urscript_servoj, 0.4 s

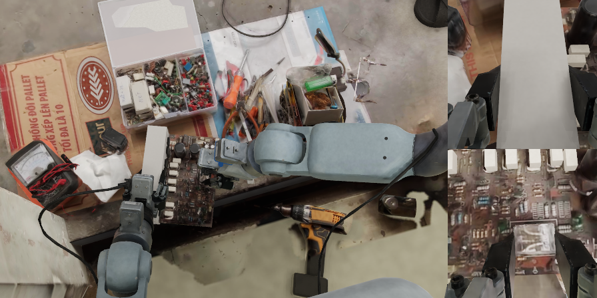R joints -8 59 -66 88 53 -35 -6, 423 47 50, 17 47 -87, 94 -34 -1, 29. L joints 79 -67 -18 -103 -14 29 4, 457 162 73, 73 -26 -63, -34 -94 0, 44. Camera 116 83 1327, 27 -7 -96, -26 -97 0
servoj([-0.1437, 1.0300, -1.1501, 1.5378, 0.9238, -0.6140, -0.0973]) # right
rq_move(182) # right
servoj([1.3854, -1.1760, -0.3099, -1.7945, -0.2524, 0.5144, 0.0692]) # left
rq_move(143) # left

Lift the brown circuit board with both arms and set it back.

servoj([-0.1302, 1.0191, -1.1437, 1.5637, 0.9338, -0.6353, -0.0962]) # right
rq_move(255) # right
servoj([1.3899, -1.1748, -0.3179, -1.8242, -0.2567, 0.5422, 0.0667]) # left
rq_move(255) # left
